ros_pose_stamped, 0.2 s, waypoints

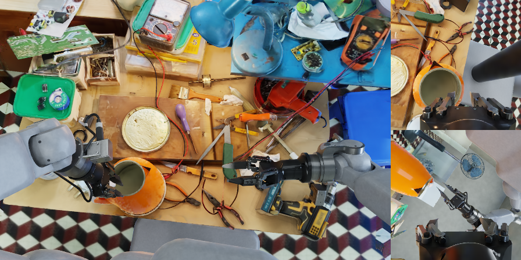R 294 -53 317, -22 97 5, -55 -17 81, 78. L 223 202 248, -11 -33 -94, -94 -26 21, 28. Camera 108 -4 1302, 27 4 -96, 16 -99 0
right_pose: {position: {x: 0.2940, y: -0.0527, z: 0.3175}, orientation: {x: -0.280, y: 0.628, z: 0.712, w: 0.142}}
right_gripper: {position: 0.0784}
left_pose: {position: {x: 0.2231, y: 0.2023, z: 0.2482}, orientation: {x: 0.793, y: -0.582, z: 0.055, w: 0.171}}
left_gripper: {position: 0.0278}

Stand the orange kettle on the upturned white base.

right_pose: {position: {x: 0.2941, y: -0.0527, z: 0.3176}, orientation: {x: -0.280, y: 0.629, z: 0.711, w: 0.142}}
right_gripper: {position: 0.0787}
left_pose: {position: {x: 0.2272, y: 0.2100, z: 0.2611}, orientation: {x: 0.794, y: -0.582, z: 0.058, w: 0.167}}
left_gripper: {position: 0.0305}
